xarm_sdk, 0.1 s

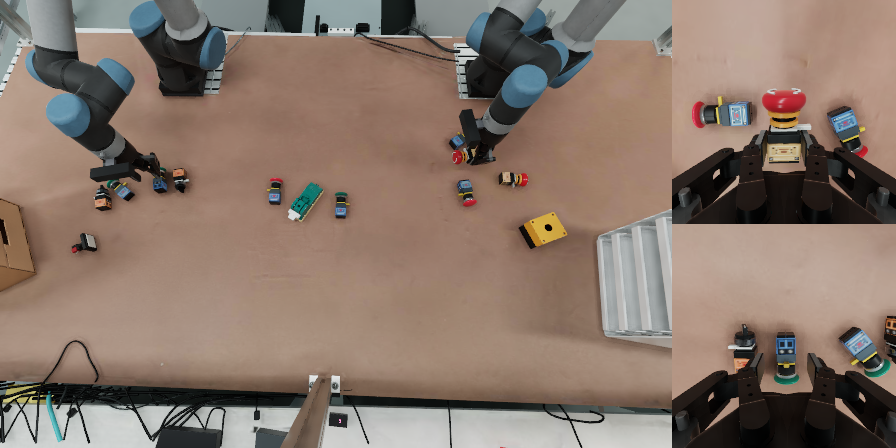R 418 -534 95, -1 0 -100, 20 -98 0, 46. L 339 411 92, 0 0 -100, -99 -13 0, 34. Camera 835 35 937, -31 -2 -95, -2 100 -2
right.set_servo_cartesian([418.4, -533.7, 94.7, 179.9, 0.4, 11.7])
right.set_gripper_position(460)
left.set_servo_cartesian([338.6, 410.6, 92.1, -180.0, 0.0, -82.3])
left.set_gripper_position(340)

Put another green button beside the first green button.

right.set_servo_cartesian([416.3, -533.8, 75.5, 179.9, 0.4, 12.5])
right.set_gripper_position(462)
left.set_servo_cartesian([336.4, 372.5, 100.7, -180.3, 0.0, -78.2])
left.set_gripper_position(3)
